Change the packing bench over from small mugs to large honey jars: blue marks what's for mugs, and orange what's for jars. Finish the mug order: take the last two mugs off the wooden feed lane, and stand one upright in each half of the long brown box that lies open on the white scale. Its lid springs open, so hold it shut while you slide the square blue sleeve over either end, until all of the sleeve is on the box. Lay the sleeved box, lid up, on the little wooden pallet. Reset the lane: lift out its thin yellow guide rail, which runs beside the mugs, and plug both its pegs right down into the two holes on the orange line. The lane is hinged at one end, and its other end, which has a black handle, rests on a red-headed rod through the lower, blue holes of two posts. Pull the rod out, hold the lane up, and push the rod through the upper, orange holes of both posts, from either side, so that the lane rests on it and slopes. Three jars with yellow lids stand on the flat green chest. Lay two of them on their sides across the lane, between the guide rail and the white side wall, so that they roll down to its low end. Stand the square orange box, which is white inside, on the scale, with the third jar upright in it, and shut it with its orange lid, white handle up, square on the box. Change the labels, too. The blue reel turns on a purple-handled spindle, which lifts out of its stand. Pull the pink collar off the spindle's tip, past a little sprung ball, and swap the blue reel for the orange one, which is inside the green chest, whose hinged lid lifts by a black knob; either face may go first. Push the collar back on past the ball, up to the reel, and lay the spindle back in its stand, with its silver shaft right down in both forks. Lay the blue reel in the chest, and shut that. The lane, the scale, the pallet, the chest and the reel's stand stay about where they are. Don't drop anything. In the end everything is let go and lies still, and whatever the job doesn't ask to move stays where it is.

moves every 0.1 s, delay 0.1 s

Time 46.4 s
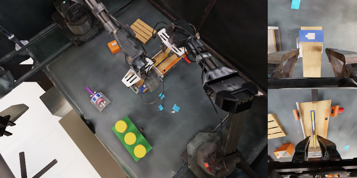C573 R541684350500600502560502420021 L504681312509599490573500568059

R500507496 L497509505
R500506496 L496508504
R500507496 L497508504
R500506496 L498506503
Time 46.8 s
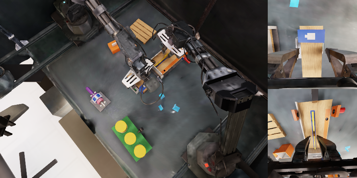C573 R541685350500600502560501420021 L504683312509599490573500568059

R500504497 L498504502
R500502498 L499501501
hold
hold
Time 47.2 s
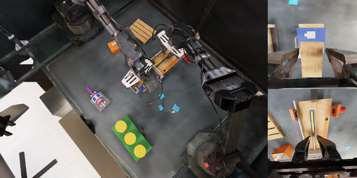C573 R541686350500600501560500420021 L503685313508599491573500568059

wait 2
R500500500500500500479 L500500500500501500460
R500500499499500500479 L500501500500501500460
R500499500500500500492 L500500501500501500460
L500500500500501500460
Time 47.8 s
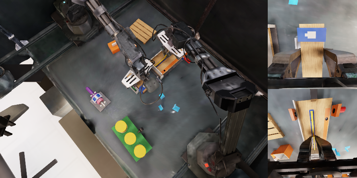C573 R541686349500600500560500420005 L503685313508599491573500568042

L500500500500500500460
L500500500500500500460
R499495502 L502496498
R499491504 L504492496
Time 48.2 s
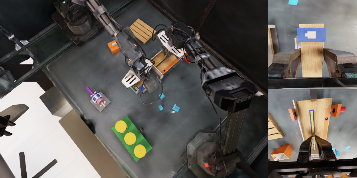C573 R541686349500600500560500420005 L503685313508599491574500568042

R499482503 L504479498
R499474502 L504465499
R504471497 L496469523
R509468492502500500496 L488473546497499497490
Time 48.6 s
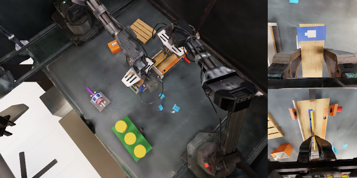C573 R541683348501600498560497420005 L503681315506600494574500567042

R517475485501500500496 L484483564497497497490
R525486478500500499496 L482490569498497498490
R524495482 L480494569
R521501488501501499496 L480496569499498499490
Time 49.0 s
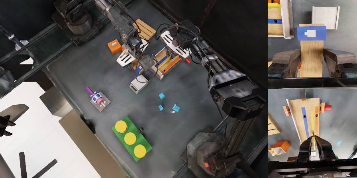C573 R545678342502600497561496421005 L498677337508599492573500569042

R513505495 L488496570499497499490
R508505499 L496497572499497499490
R506508500 L507498572499496500490
R506510500 L514500571499495500490
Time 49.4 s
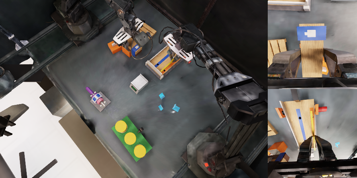C573 R547680340502600498560497420005 L495676362508599492572500570042

R507508500 L521500568499495500490
R506506499 L524499566499496501490
R506504499 L523506558499496501490
R506504499 L524512549499496500490
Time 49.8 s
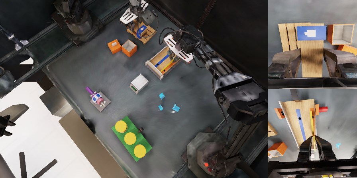C573 R547681340502600499560498420004 L502676387508599492569501573042

R506504499 L517521529
R505504500 L512526512
R504503499 L508526500
L504525497
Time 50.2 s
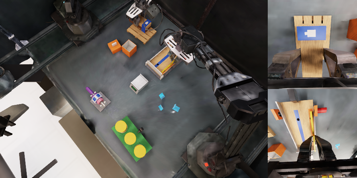C573 R549682339503600497560496420004 L508683398509599491567500574042

R501498501 L502519495
R499497502 L502514495
R499498501 L503510493
R499497502 L503509492
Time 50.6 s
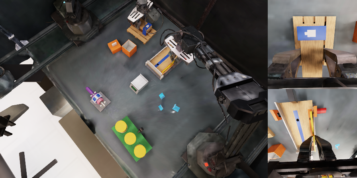C573 R549683339503600497560496420004 L509689397509599491566500575042

R499498501 L505507491
R499498501 L507504490
R499498501 L506501492
R499497502 L505501493
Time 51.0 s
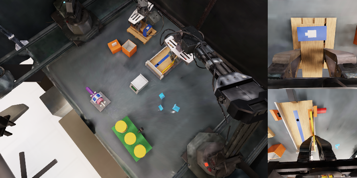C573 R549683339503600497560496420004 L510691396509599491566501575042

R499498501 L503501494
L503501494
R499499501 L503501494
L503501494
L501501495
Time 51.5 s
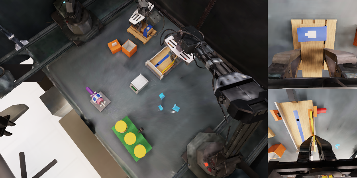C573 R549683339503600497560496420004 L510691396509599491566501575042

L501501496
L500501496
L501501497
L500501498
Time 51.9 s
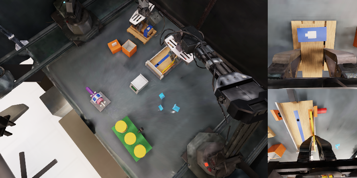C573 R549682340503600498560496420004 L511691395509599491567501575042

L500501498
R500500500 L500501497
R500501500500501500497 L499502497
R501503501 L499502498
R501503501500502500497 L500501498
R501504501 L500501498
R501505500499502500497 L500501498
R501506499 L500500497
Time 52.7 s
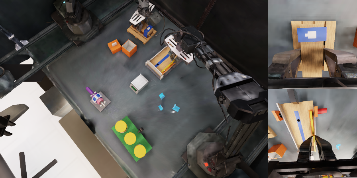C573 R549682340502600498559497420004 L511691395509599491566501575042

R501507500 L499501498
R502510500 L499501498
R502512499 L500501498
R502515499 L499501498
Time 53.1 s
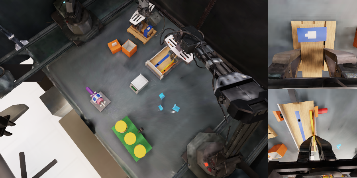C573 R548683341502600499559498419004 L511691395509599491566501575042

R503515499
R503515499 L500500498
R502514499
R502514498 L499500498
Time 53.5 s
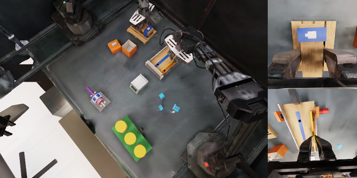C573 R548683341502600500559499419004 L511691395509599491566501575042

R502513497
R503513497 L499501499
R503512497 L499501499
R503512497
R503513497
R503511497
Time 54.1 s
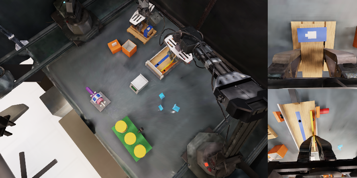C573 R548684341502600500559499419004 L511691395509599491567501575042

R503510497
R504509497
R504509497
R502508497
R503509496
R503508496
R501508496
R501507496
R502507496
R502507495
R502507496
R502507496
R501507496
R502506496
R502506496
R502507496
R502506496
R502506495
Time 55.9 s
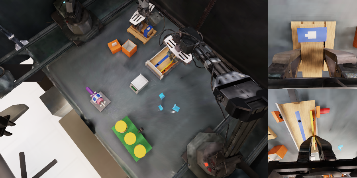C573 R548685341502600499559498419004 L511691395509599491567501575042

R502506496
R503506496
R502506496
R502507495
R502506496
R502506497
R502507496
R502506496
R502500496
R502493497
R503488497
R502482500
R502483503
R501485504
